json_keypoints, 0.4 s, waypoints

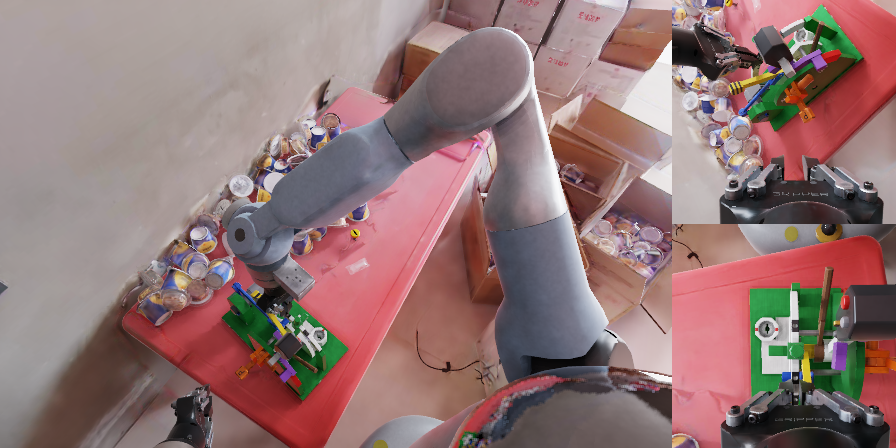R 428 -153 147, 0 -1 -100, 13 99 -1, 8. L 411 53 238, 46 -45 -77, -54 54 -64, 21. Camera 149 61 906, 34 -50 -80, -82 -57 0
{"right": {"points": [428.2, -151.9, 267.1, 425.9, -167.1, 147.3, 429.5, -139.4, 146.9]}, "left": {"points": [355.9, 107.5, 330.0, 399.6, 64.1, 225.1, 421.8, 42.2, 251.2]}}

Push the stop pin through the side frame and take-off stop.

{"right": {"points": [429.4, -143.3, 267.1, 427.1, -155.8, 147.4, 429.9, -136.0, 146.9]}, "left": {"points": [355.9, 107.5, 330.0, 399.5, 64.2, 224.9, 422.0, 41.9, 251.6]}}
